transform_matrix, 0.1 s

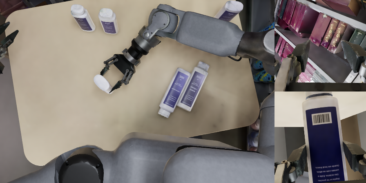R 226 236 107, -73 59 -35, -63 -78 0, 58. L 349 519 258, 80 -60 -8, 52 75 -40, 52. Camera 146 117 1045, 7 0 -100, 11 -99 0
right matrix: 0.274 -0.629 -0.728 0.226 -0.225 -0.778 0.587 0.236 -0.935 0.003 -0.355 0.107; gripper: 0.058
left matrix: -0.299 0.524 0.798 0.349 -0.281 0.750 -0.598 0.519 -0.912 -0.403 -0.077 0.258; gripper: 0.052

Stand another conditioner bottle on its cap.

right matrix: 0.263 -0.632 -0.729 0.224 -0.217 -0.775 0.594 0.238 -0.940 0.002 -0.341 0.104; gripper: 0.017
left matrix: -0.299 0.525 0.797 0.349 -0.280 0.750 -0.599 0.519 -0.912 -0.402 -0.077 0.258
